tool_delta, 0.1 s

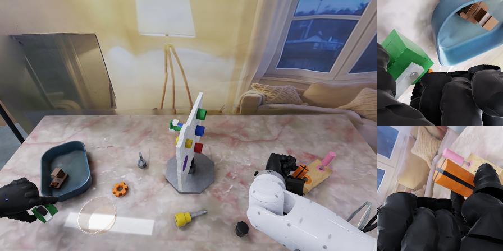R 348 572 350, 86 51 -6, -10 4 -99, 20, tips -10 -133 178, -12 -169 181, -18 -134 104, -4 -136 98, 14 -135 95. L -447 626 265, 29 94 -16, 56 -3 83, 41, tips 3 124 198, 4 181 186, 1 131 108, 14 131 99, 30 132 94. Camera 720, 0 71 71, 100 0 0

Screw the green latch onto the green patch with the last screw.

R507489476507485505481t499500500i500500500 L494518480497485497459t500500500i499501500
